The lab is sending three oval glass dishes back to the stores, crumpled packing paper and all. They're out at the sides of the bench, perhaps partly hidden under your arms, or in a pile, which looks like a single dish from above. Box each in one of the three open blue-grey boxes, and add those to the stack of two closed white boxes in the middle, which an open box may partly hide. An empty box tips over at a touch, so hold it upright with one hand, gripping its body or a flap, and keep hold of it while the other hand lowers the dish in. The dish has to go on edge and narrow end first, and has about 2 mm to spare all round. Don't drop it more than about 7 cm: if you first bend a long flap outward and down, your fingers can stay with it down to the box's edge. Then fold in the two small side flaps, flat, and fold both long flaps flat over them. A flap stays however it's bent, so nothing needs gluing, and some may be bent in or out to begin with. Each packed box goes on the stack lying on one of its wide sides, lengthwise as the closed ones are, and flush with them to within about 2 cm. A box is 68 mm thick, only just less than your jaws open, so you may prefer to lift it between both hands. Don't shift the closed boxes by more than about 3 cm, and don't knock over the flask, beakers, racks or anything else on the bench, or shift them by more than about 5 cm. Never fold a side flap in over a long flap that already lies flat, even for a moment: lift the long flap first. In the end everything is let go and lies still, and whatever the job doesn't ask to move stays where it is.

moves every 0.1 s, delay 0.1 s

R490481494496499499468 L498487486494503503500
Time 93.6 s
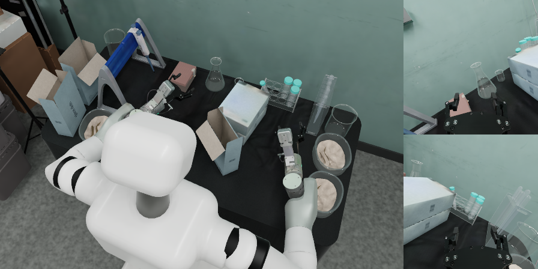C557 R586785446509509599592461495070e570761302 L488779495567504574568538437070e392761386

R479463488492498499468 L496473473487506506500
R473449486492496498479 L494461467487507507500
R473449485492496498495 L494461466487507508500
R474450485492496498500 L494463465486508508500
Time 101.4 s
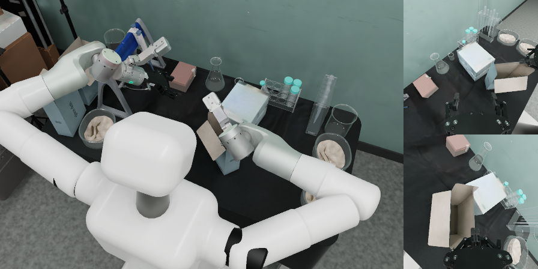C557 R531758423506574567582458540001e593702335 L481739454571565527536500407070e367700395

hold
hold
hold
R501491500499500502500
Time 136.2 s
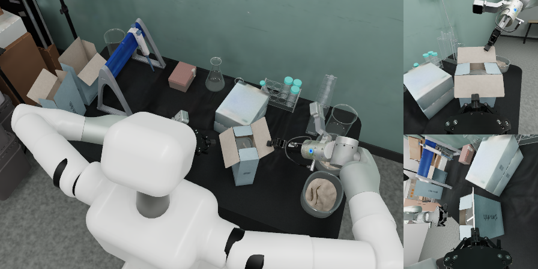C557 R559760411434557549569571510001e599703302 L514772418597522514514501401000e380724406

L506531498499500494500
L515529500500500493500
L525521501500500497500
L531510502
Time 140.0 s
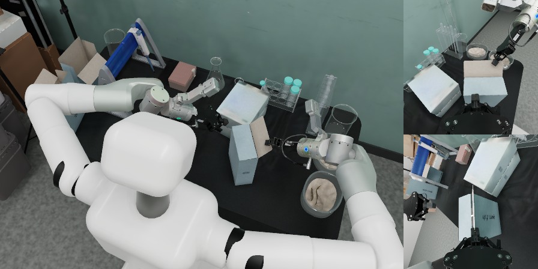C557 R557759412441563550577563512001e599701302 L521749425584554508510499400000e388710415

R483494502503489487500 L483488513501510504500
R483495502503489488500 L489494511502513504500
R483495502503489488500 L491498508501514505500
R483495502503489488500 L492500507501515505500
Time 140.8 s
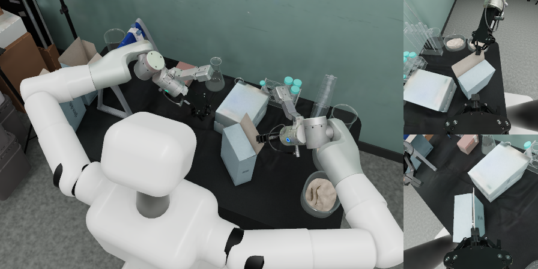C557 R549757415457579545588526539001e598697310 L512745430574564478472499404000e390703416

R481497499505489489500
R481497499505489489500
R481498498506488490500
R482498498507488490500
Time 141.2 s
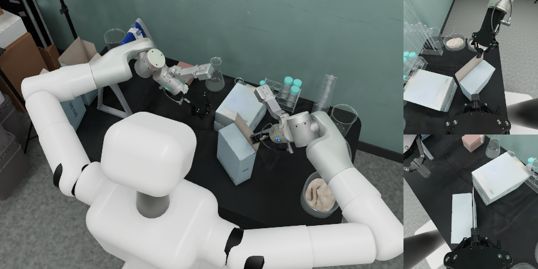C557 R546757416466582547585506552001e598695312 L512745430573564478471499404000e391703416

R482498497507489491500e499492503
R482499497507489491500e499492503
R483499497508489491500
R482499498508489491500
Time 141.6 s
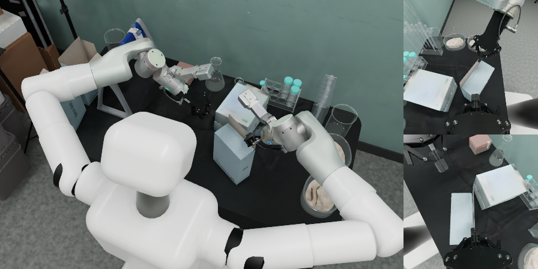C557 R542757416473581552577485563001e598693313 L512746430573564478471499404000e391703416

R483499497508489491500
R483499497508489491500
R483501496508489492500
R484502496509489493500
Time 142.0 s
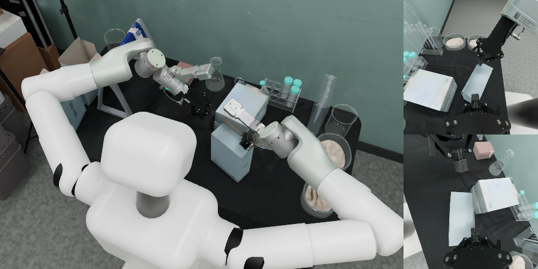C557 R539757417478577560564465569001e598693313 L512746430573564478471499404000e391703416

R484502495509489494500
R485503495509490494500
R488503497507491495500
R490503499505492496500
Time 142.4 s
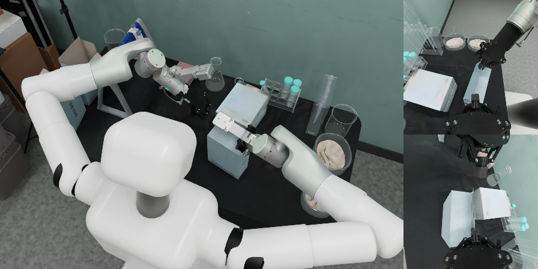C557 R535758418477569568549447570001e598693312 L512746430573564478471499404000e391703416

R494503501501495499500
R497503501497497502500
R498503502496498502500
R497503502496498502500
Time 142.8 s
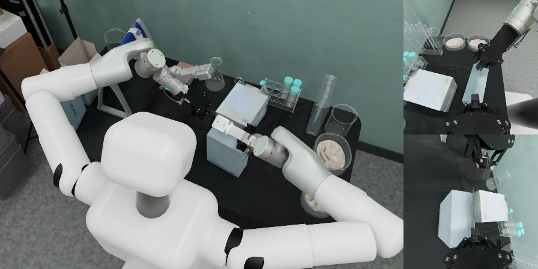C557 R536758420476570567547448571001e598693313 L512746430573564478471499404000e391703416

R497503502496498503500
R496502499497499502500
R494502497497499501500
R493501496
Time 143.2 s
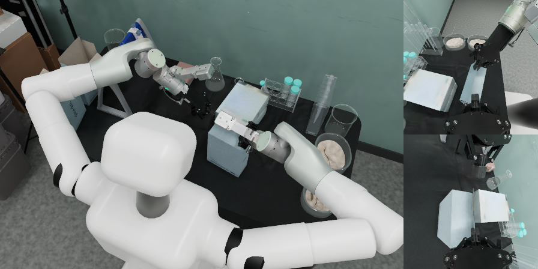C557 R537758422475571566547449572001e598693314 L512746430573564478471499404000e391703416

R494501496e501504500
R494502496e501504499
R494502496
R496502496
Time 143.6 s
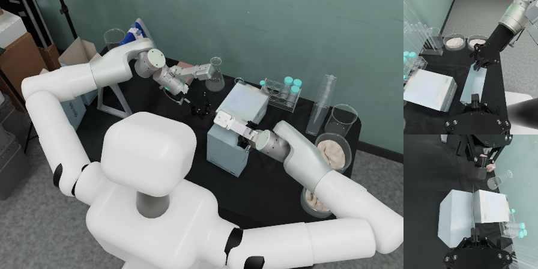C557 R536758421475571566547450572001e598693315 L512746430573564478471499404000e391703417

R496502496
R496502496
R496502496
R496502496
R496502496
R496502497
R496501497
R496502496
R496502496
R496501497499499501514 L506504502
R496501497499499501514 L513508504
R501490488500499501510 L516511505
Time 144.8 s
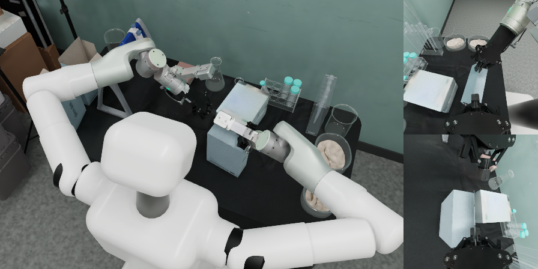C557 R535759419473572563547452574012e598694312 L516747431573564478471500404000e394703418

R508476483 L516512506
R513471481501501500500 L516512506
R515471483 L516512506
R518482488499501505486 L515512505
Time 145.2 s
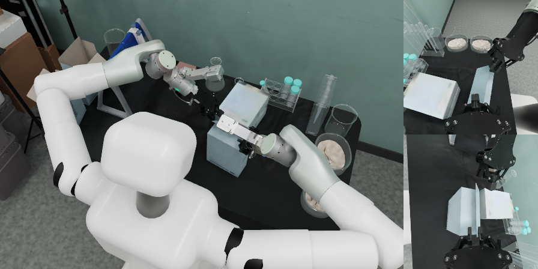C557 R538752411472573562547454576013e598694304 L521751433573564478471500404000e399705420

R521494491497501510486 L515512505
R527507496494502512494 L509513500
R529514497492501514500 L503513496
R527519498491501515500 L495513489
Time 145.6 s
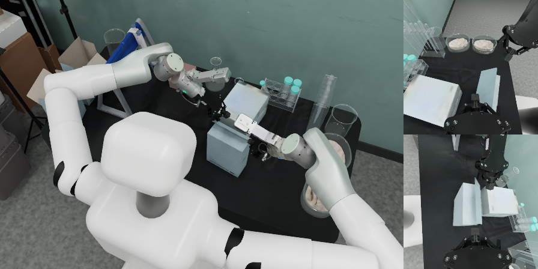C557 R546755407456572554553473580000e598697297 L525756433573564478471500404000e402707421

R527522499491502515500 L491512484
R521526500491501515500 L489513483
R516530502490501514500 L489514484
R509534503490500513500 L490516486
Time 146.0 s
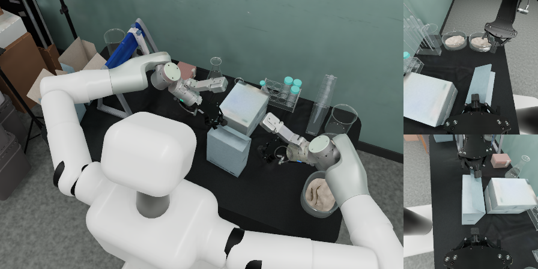C557 R553765407440567544557496582000e598700301 L522761427574564478471500404000e399709420

R504537504491500513500e502513528 L492517488
R502526503494500508500e501512519 L495512493
R499526503494500508500 L497509497
R496528507494500511500 L498509499
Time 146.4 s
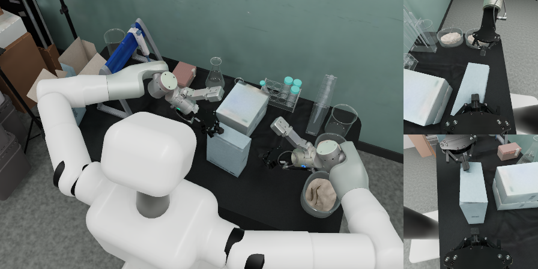C557 R553777408430561538556513582000e599704311 L520765425573564478471500404000e397710419

R498528505494500509500 L498509499
R497531504493499509500 L491495506
R497533506493500511500 L483482513
R497529505494500508500 L485481515
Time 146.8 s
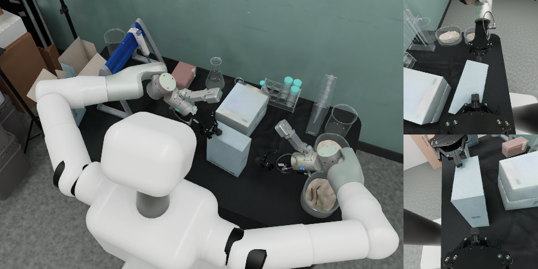C557 R551787409422554533553527581000e598708319 L517764426573564476470499405000e395709419

R499516502497500503500 L482487520498501500532
R500503502 L476491522495504500532
R501498503 L483495520497501500524
R502498503 L484504519494503501506
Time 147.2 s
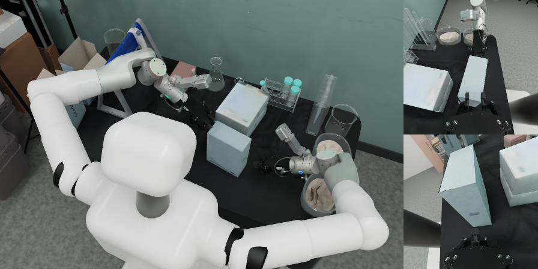C557 R551791409420552531551532580000e597712324 L510759434572563472467495406031e393707418

R501498503 L479511519490507501500
R501498503 L484511520493503501500
R501498502 L491521511494503501500
L493530506492506501500
